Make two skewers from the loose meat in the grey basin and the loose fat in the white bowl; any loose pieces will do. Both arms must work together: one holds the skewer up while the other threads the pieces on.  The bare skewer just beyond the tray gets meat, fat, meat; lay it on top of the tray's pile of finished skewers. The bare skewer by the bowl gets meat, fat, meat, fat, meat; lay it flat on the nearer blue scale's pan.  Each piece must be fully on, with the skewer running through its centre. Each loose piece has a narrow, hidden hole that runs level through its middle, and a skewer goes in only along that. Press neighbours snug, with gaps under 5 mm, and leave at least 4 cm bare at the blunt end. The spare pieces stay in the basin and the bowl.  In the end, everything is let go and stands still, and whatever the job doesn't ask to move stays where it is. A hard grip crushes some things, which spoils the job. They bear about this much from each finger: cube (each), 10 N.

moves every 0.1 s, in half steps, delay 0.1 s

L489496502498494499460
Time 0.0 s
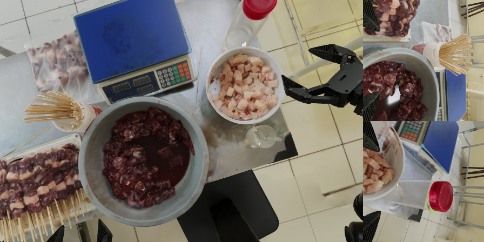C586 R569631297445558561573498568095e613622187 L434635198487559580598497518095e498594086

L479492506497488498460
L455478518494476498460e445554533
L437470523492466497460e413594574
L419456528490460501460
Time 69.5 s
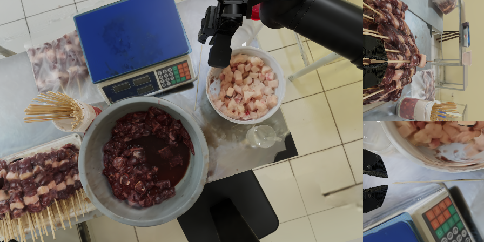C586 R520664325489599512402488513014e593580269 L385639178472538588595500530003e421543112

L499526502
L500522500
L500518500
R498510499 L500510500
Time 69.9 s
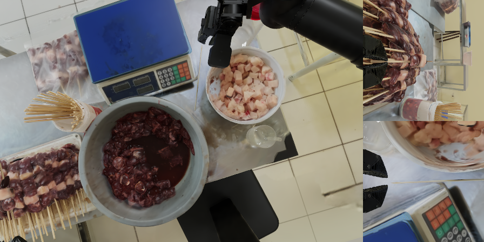C586 R520664325489599512402488513014e593580269 L385643178472538588595500530003e421547112

R496520499499498502500 L500506500
R494540498499498504500 L498502499500498500523
R494554498 L498500499500498500523
R494560494498500503500 L503500499501500498518
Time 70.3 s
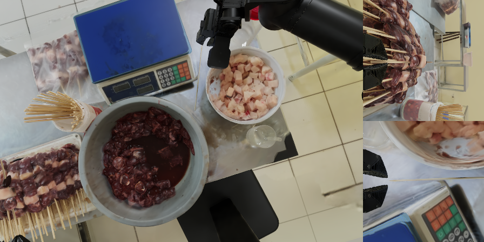C586 R519669326487598512402485513014e591582269 L384644178471538588595501531012e421549112

R492556494499498504500 L503502499501500498507
R497544498 L502500494
R496534495 L503498488
R494524498 L509496472
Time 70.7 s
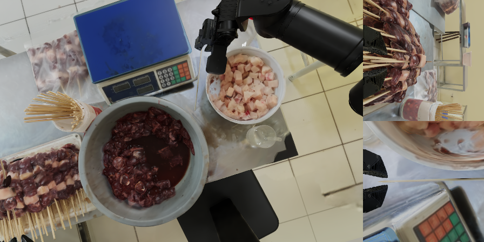C586 R518678326485598512402483512014e587585267 L385644177472537588595500531024e421549112

R496522499 L513496458
R498516499 L513496451
R498510499 L514496449e509496487
R498506499 L512498460e509496487
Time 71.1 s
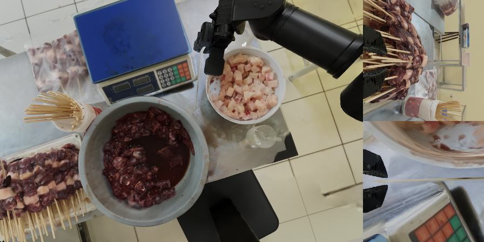C586 R517682326485598512402483512014e584585267 L387642170472537588595500531024e421549111

L504494476
L499496490
L499500494
hold
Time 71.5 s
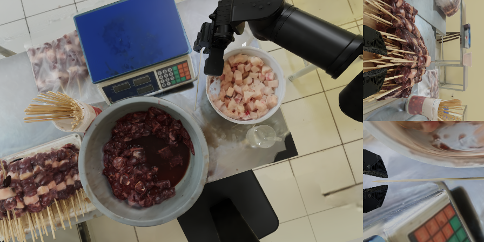C586 R517683326485598512402483512014e583586267 L389642165472537588595500531024e422548110

hold
R500502500
R502502501499500494500
R502504501498500492500
R499504502498500492500
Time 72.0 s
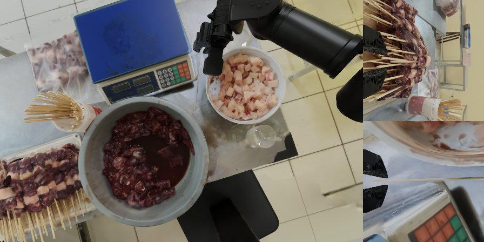C586 R517683326486598512402485512014e581585267 L388642165472537588595500531024e422548110

hold
hold
R504504498
R504504498
